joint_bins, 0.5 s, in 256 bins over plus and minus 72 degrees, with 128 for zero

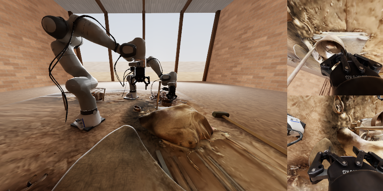R joints 23 -23 -1 -140 0 116 82, 388 -230 296, -1 -1 -100, 85 52 -1, 87. L joints -6 32 -17 -104 -28 143 58, 623 61 121, 3 -47 -88, 83 50 -24, 9. Camera 628 -797 426, -33 90 -27, 94 35 0

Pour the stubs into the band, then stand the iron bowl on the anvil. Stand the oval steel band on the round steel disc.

128 128 128 128 128 128 128 254 127 125 129 124 130 132 123 0
